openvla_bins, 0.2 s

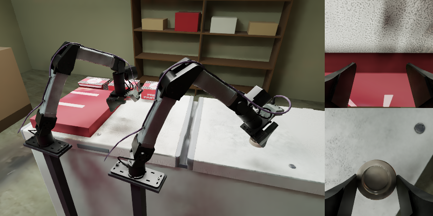R 401 131 849, 69 53 50, 26 46 -85, 63. L -255 -11 1122, 1 88 48, -25 47 -85, 86. Camera 603, 1 -88 -48

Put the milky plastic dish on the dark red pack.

128 129 129 128 128 128 133 128 128 128 128 128 128 255
